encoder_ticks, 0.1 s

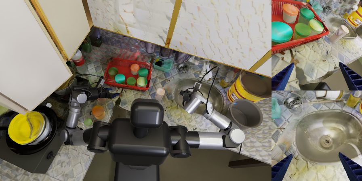R joints -3 -92 -24 -145 -65 90 -12, 358 -373 207, 63 -27 -73, -39 -92 0, 103. L joints -6 49 24 -122 98 77 95, 367 195 178, 46 -75 -47, -59 -65 47, 102. Camera -193 20 1269, 47 1 -88, 5 -100 1
2011,1004,1778,394,1303,3068,1910,103,1977,2605,2321,657,3162,2922,3124,102

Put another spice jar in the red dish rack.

2011,1004,1778,394,1303,3068,1910,103,2093,2562,2452,593,3173,2971,3233,103
